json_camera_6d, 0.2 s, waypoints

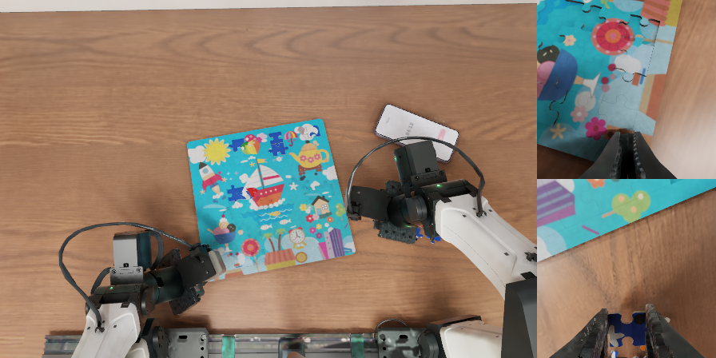R 218 72 868, -16 17 97, 20 -96 20, 24. L -113 180 860, 61 -2 79, 43 85 -31, 0. Camera 890, -2 -33 -95
{"right": {"position": [0.218, 0.072, 0.868], "rotation": [-0.966, -0.228, -0.122, 0.201, -0.958, 0.203], "gripper": 0.024}, "left": {"position": [-0.113, 0.180, 0.860], "rotation": [0.666, -0.531, -0.524, 0.434, 0.847, -0.307], "gripper": 0.000}}

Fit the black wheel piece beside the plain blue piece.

{"right": {"position": [0.189, 0.041, 0.863], "rotation": [-0.887, -0.459, -0.040, 0.446, -0.878, 0.174], "gripper": 0.020}, "left": {"position": [-0.119, 0.194, 0.866], "rotation": [0.688, -0.552, -0.470, 0.443, 0.834, -0.331], "gripper": 0.000}}
